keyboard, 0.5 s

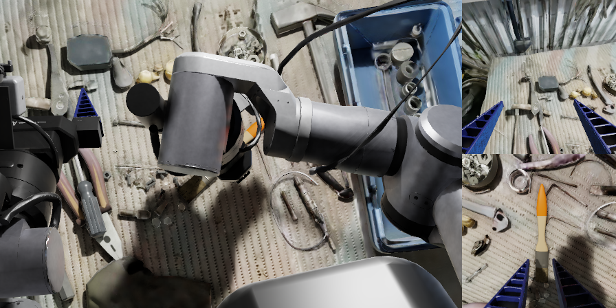R -18 1028 203, 10 99 10, 70 0 -71, 35. L -240 900 254, -3 58 81, 100 0 4, 103. Camera 1081, 0 98 20, 100 0 0

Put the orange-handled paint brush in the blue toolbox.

R> a1 f11 s2 e1 x1
